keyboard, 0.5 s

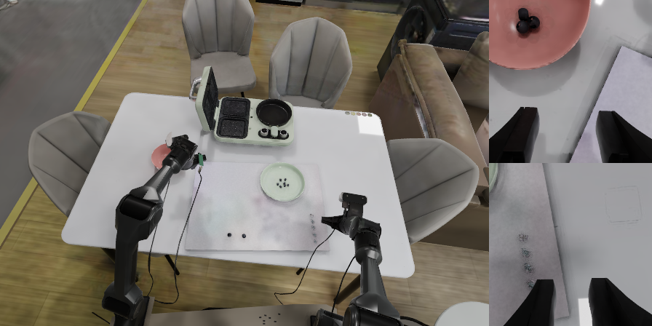R 346 884 371, 9 88 47, 98 0 -20, 23. L -202 929 602, -17 95 27, 94 7 34, 41. Camera 1029, 2 83 56, 100 -3 0

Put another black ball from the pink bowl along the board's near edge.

R> x1 L> a57 f12 w55 i5 q11
